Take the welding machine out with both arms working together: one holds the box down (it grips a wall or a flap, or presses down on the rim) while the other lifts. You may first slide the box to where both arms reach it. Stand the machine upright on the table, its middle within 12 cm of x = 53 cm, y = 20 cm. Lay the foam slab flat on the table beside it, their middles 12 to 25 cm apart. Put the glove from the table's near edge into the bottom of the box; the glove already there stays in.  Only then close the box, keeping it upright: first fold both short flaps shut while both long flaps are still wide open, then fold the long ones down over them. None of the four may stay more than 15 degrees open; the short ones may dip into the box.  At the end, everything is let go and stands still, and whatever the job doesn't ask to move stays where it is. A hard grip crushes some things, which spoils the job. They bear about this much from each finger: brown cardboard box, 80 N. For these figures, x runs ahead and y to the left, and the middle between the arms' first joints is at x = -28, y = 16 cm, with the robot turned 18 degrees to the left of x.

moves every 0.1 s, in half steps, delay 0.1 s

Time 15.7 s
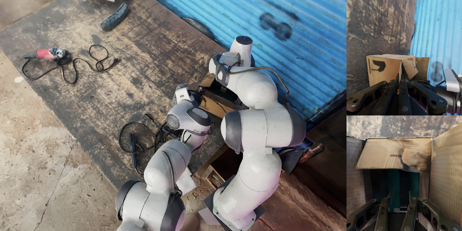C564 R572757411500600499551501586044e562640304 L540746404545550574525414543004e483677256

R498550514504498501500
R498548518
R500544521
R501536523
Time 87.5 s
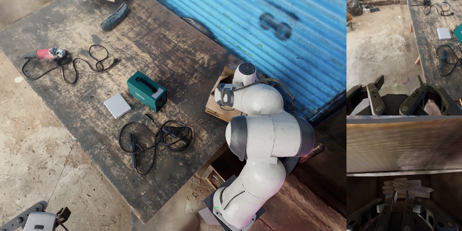C564 R588767404515598515586495449026e565637296 L396708250471588537579501561085e502662139

R492330487493498521486
R498332480493496521494
R518346468495498522488
R538362459495498522492
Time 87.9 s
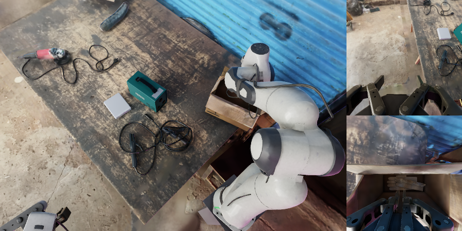C564 R590744404508599509588497452013e579634285 L396708250471588537579501561085e502662139

R554396454500498521488
R561424452504498520495
R561446452504498520500
R559466451506498521500e560518429
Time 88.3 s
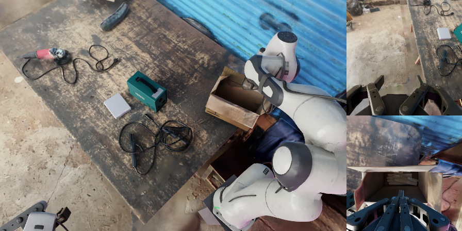C564 R600728398500600508587504451001e590635274 L396708250471588537579501561085e502662139

R561476452509496519500
R563482453511498520500
R539488464509498518499
R535494461511496518499
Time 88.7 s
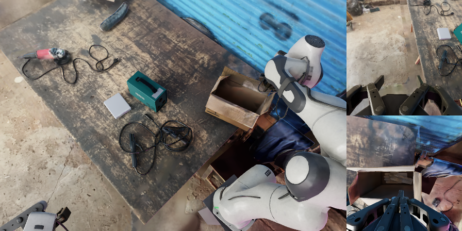C564 R613725391493599510587511451001e596637267 L396708250471588537579501561085e502662139

R538496459511496520499
R548498454512496521499
R535498463511496518499
R534506465512496521499
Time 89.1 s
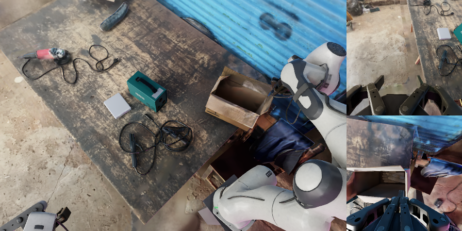C564 R623725385487598513586517452001e600639261 L396708250471588537579501561085e502662139

R536514465514496523499
R538520466516496524499
R535536469516498528499
R527550475520498531499
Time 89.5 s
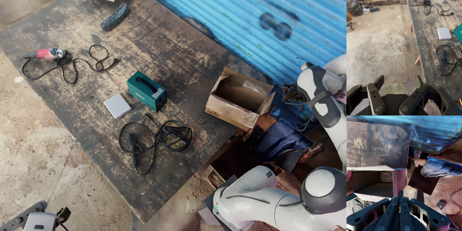C564 R634727378481597516585525453001e605642256 L396708250471588537579501561085e502662139

R515556484520498531499
R497568501522498532499
R485576516523498532499
R478584524523498532499
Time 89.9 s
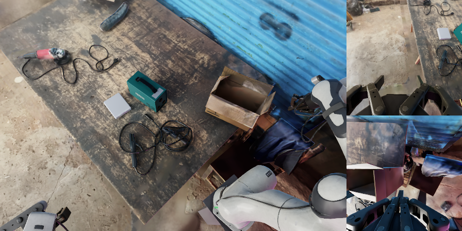C564 R642737371472594520582534454001e611646252 L396708250471588537579501561085e502662139

R470560528521500527499
R465560531519500525499
R464564535518500522499
R464576535518500522499e560550502
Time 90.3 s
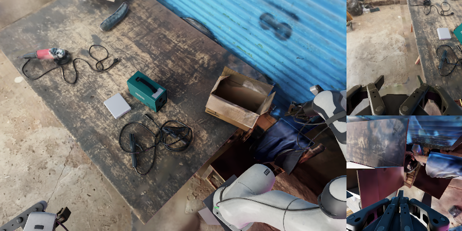C564 R643749370464590524579544456001e618651251 L396708250471588537579501561085e502662139

R467560534515500519499
R461564536514500517499
R458566539514502517499
R458580541514502515499
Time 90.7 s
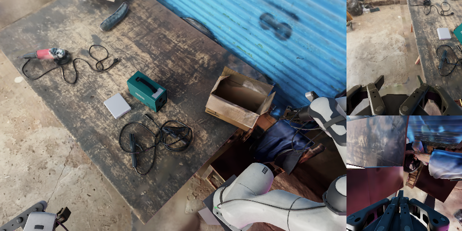C564 R642760371459587526577548458001e623655252 L396708250471588537579501561085e502662139

R461566538512502514499
R456568541513502512499
R451572543513500512499
R453570544512500510499
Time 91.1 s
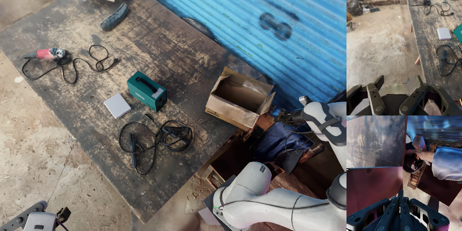C564 R638770373456585528574552458001e628659255 L396708250471588537579501561085e502662139

R438566550510500509499
R428558555510500509499
R418542560508502507499
R414528561506504506499
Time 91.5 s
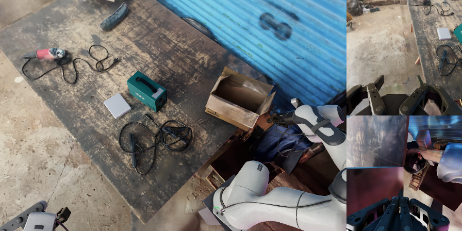C564 R632779376454584529574555460001e632663259 L396708250471588537579501561085e502662139

R417516558505504506499
R421510553505504506499
R426506550505506504499
R429506547505506504499
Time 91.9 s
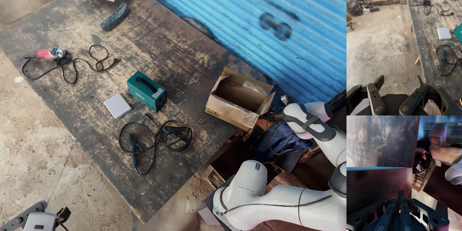C564 R622782383453583530574556462001e634664263 L396708250471588537579501561085e502662139

R432504544503506505499
R433504540503506505499
R438504537503506505499
R451504531503506505499
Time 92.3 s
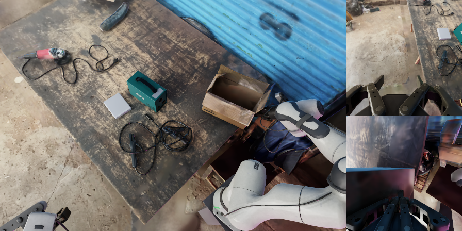C564 R615782387453583530574556462001e634664267 L396708250471588537579501561085e502662139

R456504526501504504499
R461504524501504504499
R461504525501506503499
R459504525503506503499
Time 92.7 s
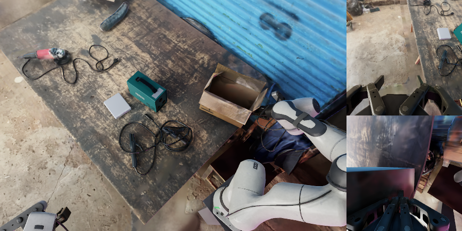C564 R612782389453583530573556462001e634664269 L396708250471588537579501561085e502662139

R461504524503506503499
R462504522501504503499
R462504520501504504499
R465504518501506504499
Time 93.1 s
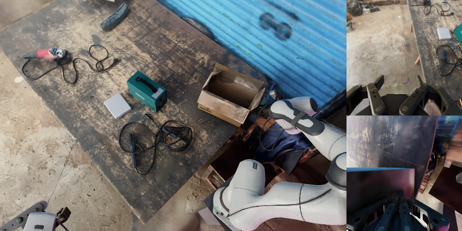C564 R610782390453583531573556462001e634664270 L396708250471588537579501561085e502662139

R469504518501506504499
R472506514501506503499
R474506515501506503499
R475506513501506503499
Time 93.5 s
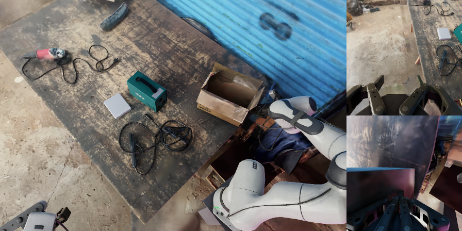C564 R609782391453582531573556462001e634664271 L396708250471588537579501561085e502662139

R475506513
R478504510
R483504507
R492502504
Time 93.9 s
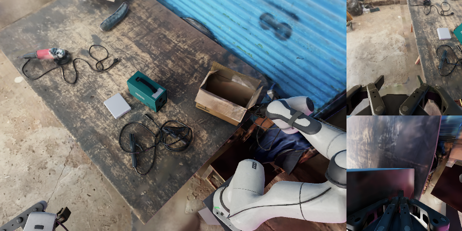C564 R606782392453582532572557460001e634664272 L396708250471588537579501561085e502662139

hold
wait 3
R509486499
R514476496
R527444487499500497499
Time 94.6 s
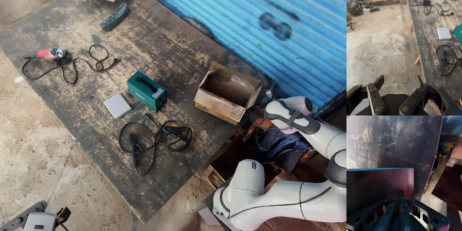C564 R606782392453582532572557460001e634664271 L396708250471588537579501561085e502662139

R538414480
R542380471494498494499
R546358466490498491499
R540346464485498489499
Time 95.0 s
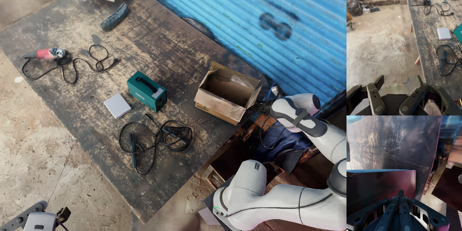C564 R609770392453582534572557461001e632662265 L396708250471588537579501561085e502662139

R530346465481496488499
R506366473478496485499
R488386484476496482499
R460426500472496477499
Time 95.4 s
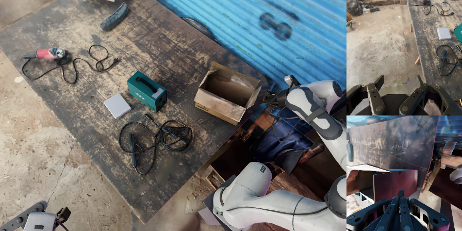C564 R614746390457584532575553460001e625655255 L396708250471588537579501561085e502662139

R440458511469496472499
R427498519463498463499
R421526526461498456499
R444534518465498464499
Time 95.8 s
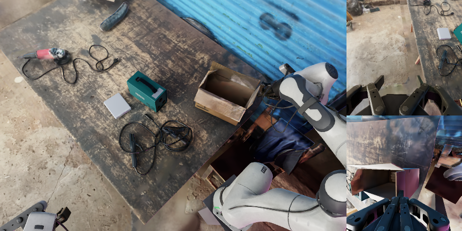C564 R606737393466591524580541457001e616648259 L396708250471588537579501561085e502662139

R452548519466498460499
R458558520469500459499
R468550515473502466499
R467560519477502468499
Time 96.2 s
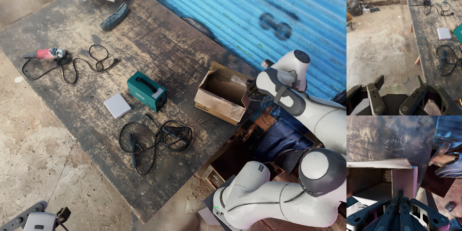C564 R597743396481597512586522454001e604640273 L396708250471588537579501561085e502662139

R466568523477502468499
R478552516483502474499
R488538517486500472499e362482574
R495522517491500476499e419492552
